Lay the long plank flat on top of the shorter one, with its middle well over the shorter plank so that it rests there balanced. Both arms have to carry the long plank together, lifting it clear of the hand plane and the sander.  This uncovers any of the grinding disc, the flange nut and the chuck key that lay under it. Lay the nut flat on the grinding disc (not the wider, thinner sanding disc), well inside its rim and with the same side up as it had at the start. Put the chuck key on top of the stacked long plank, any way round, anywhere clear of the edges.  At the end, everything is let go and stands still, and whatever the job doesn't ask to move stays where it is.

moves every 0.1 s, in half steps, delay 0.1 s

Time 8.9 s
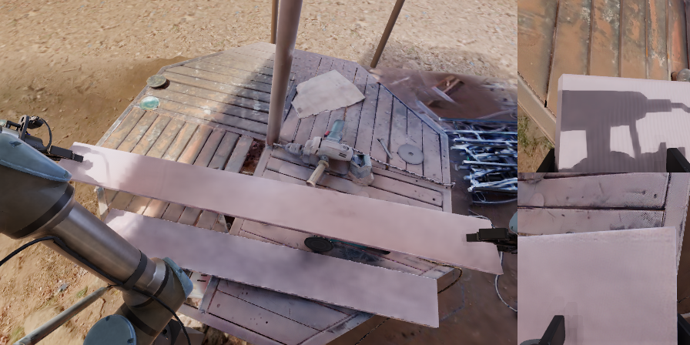C558 R660690308460589523588544483088 L343691382550583523586455475088

R495488400497498505500 L511484389
R494488399 L510482387496500499500
R494488399 L508484387
R493496409499500502500 L508492397496500501500
R494506421 L509502409
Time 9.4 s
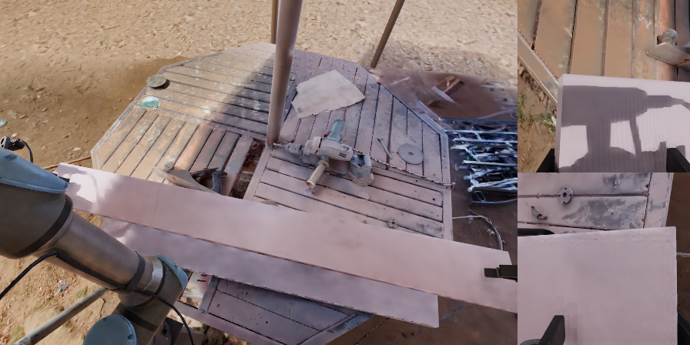C558 R660689285459589521588545483088 L343688357550584521586455476088

R493526444 L508522437
R492540459 L507538453498500499500
R493556479 L508556473
R493566487 L508566482
R492572494 L508574490
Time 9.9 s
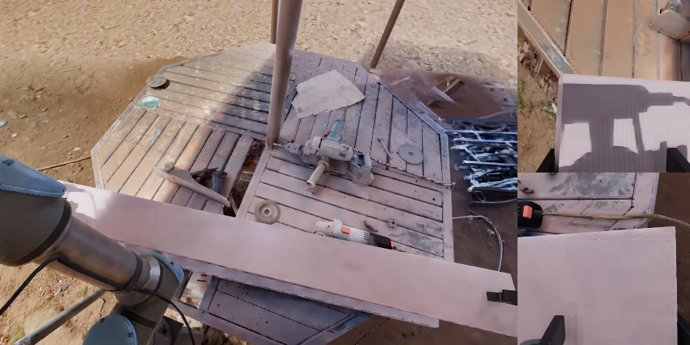C558 R660700275459589521588545482088 L342699347549585520587456477088

R490574494 L508578490
R490578494 L508580490
R491580496 L508582490
R493566497 L509566494
R494550499 L509552494
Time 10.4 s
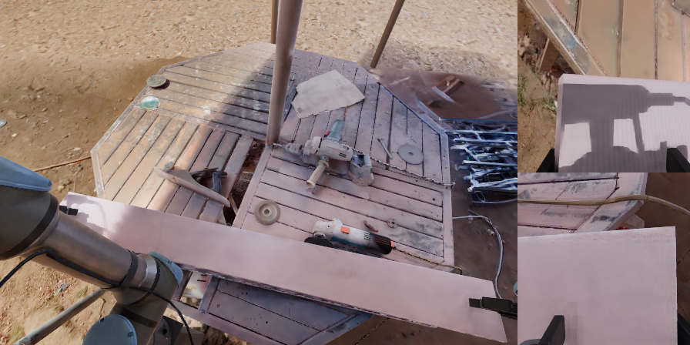C558 R659715274459589521588545482088 L342714345549585520587456477088

R494532499 L510534498
R494526501 L509528496
R494520501 L510522498
R495520503 L510522498
R494512501 L508514498
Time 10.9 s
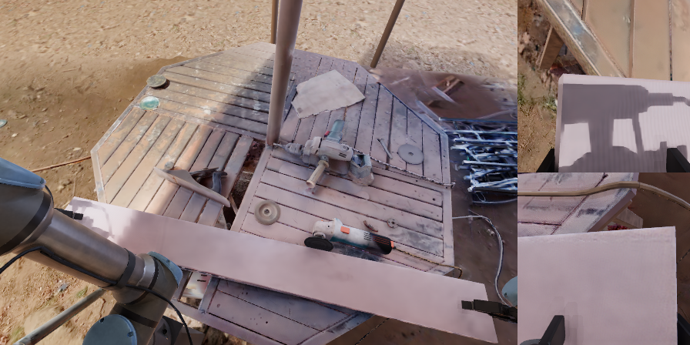C558 R659721273459589521588545483088 L342720345549585520587456477088

R494506501 L510508500
R500500500 L500500500500500500500
R500500500500500500500 L500500500
R502500500 L498500500
R504500499 L502490500
